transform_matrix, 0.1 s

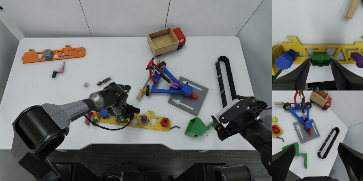R 196 -278 261, 71 11 -70, 54 -71 44, 90. L 238 73 55, -1 -1 -100, -13 -99 1, 46. Camera 2 -3 847, 40 2 -92, 1 -100 -2
right matrix: 0.451 0.543 0.708 0.196 0.691 -0.715 0.107 -0.278 0.565 0.441 -0.698 0.261; gripper: 0.090
left matrix: 0.991 -0.130 -0.006 0.238 -0.130 -0.991 -0.011 0.073 -0.004 0.012 -1.000 0.055; gripper: 0.046

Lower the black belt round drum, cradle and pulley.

right matrix: 0.462 0.542 0.703 0.199 0.687 -0.719 0.103 -0.279 0.561 0.435 -0.704 0.261; gripper: 0.086
left matrix: 0.991 -0.131 -0.005 0.238 -0.131 -0.991 -0.011 0.073 -0.004 0.012 -1.000 0.060
